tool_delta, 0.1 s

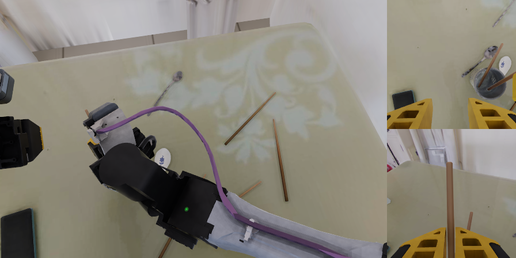R -169 458 187, -67 32 66, 73 16 67, 3. L -271 395 156, -3 89 45, 99 -2 11, 27. Camera 698, 0 92 40, 100 0 0

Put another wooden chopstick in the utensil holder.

R467504511500501501497 L500501500500501500501
